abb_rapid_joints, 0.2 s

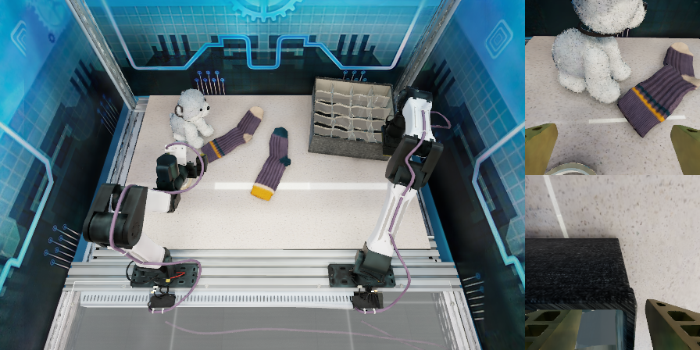R joints -19 138 128 -79 1 81, 445 -454 82, 0 -1 -100, -99 16 0, 51. L joints -6 90 23 45 1 -3, 394 265 101, 92 -10 -38, -9 -99 5, 93. Camera -174 3 956, 50 0 -87, 0 -100 0
T_ROB_R: MoveAbsJ [-19.0,137.9,128.0,-79.5,0.9,80.6], vmax, fine, tool0;
T_ROB_R: g_MoveTo 51.0;
T_ROB_L: MoveAbsJ [-6.0,90.3,23.3,45.1,0.8,-2.7], vmax, fine, tool0;
T_ROB_L: g_MoveTo 93.0;

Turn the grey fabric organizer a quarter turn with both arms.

T_ROB_R: MoveAbsJ [-19.1,137.7,128.1,-81.5,-0.2,80.0], vmax, fine, tool0;
T_ROB_R: g_MoveTo 10.6;
T_ROB_L: MoveAbsJ [-7.1,88.5,24.7,41.7,1.8,-1.9], vmax, fine, tool0;
T_ROB_L: g_MoveTo 59.9;
